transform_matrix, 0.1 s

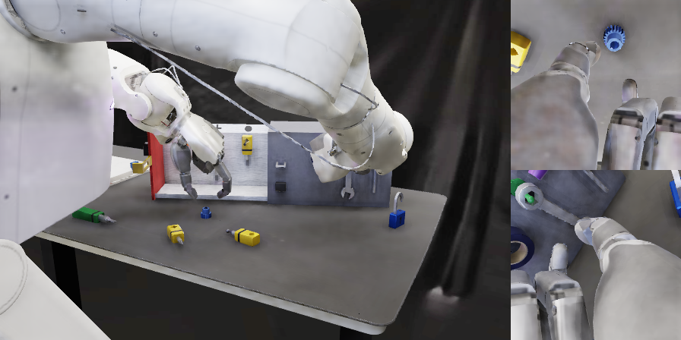R 490 -408 114, 96 -2 -30, 1 -100 9, 19, tips -42 -85 195, -38 -109 193, -23 -77 97, -3 -80 91, 15 -86 82. L 368 -142 54, 7 5 -100, 59 -81 0, 42, tips -46 74 199, -44 124 199, -20 77 100, 0 78 93, 19 82 85. Camera -416 -695 397, 84 46 -29, 48 -87 0
right matrix: 0.296 0.007 0.955 0.490 0.091 -0.996 -0.021 -0.408 0.951 0.093 -0.296 0.114; gripper: 0.019; thumb: -0.042 -0.085 0.195; index: -0.038 -0.109 0.193; middle: -0.023 -0.077 0.097; ring: -0.003 -0.080 0.091; little: 0.015 -0.086 0.082
left matrix: 0.802 0.593 0.069 0.368 0.591 -0.805 0.049 -0.142 0.085 0.001 -0.996 0.054; gripper: 0.042; thumb: -0.046 0.074 0.199; index: -0.044 0.124 0.199; middle: -0.020 0.077 0.100; ring: 0.000 0.078 0.093; little: 0.019 0.082 0.085

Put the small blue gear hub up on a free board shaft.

right matrix: 0.296 0.007 0.955 0.490 0.091 -0.996 -0.021 -0.408 0.951 0.093 -0.295 0.114; gripper: 0.022; thumb: -0.042 -0.086 0.194; index: -0.038 -0.108 0.192; middle: -0.023 -0.077 0.098; little: 0.015 -0.087 0.082
left matrix: 0.798 0.599 0.063 0.366 0.597 -0.800 0.055 -0.141 0.083 -0.006 -0.997 0.051; gripper: 0.044; index: -0.044 0.123 0.199
